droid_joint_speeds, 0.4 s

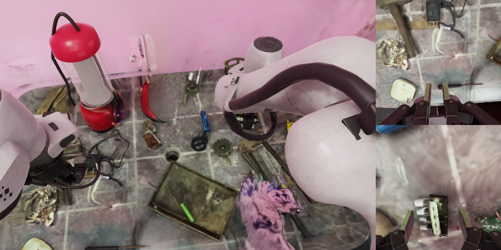R joints 17 32 -12 -116 10 147 -77, 598 -292 18, 0 -1 -100, 97 -23 0, 74. L joints -14 -23 -4 -156 -2 133 -12, 361 215 196, 1 0 -100, -4 -100 0, 22. Camera 110 -43 850, 50 -5 -86, -11 -99 0

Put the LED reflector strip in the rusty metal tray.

[0.01, 0.00, -0.01, 0.00, -0.03, -0.06, 0.03, 0.19, 0.00, 0.00, 0.00, 0.00, 0.00, 0.00, 0.00, 0.76]
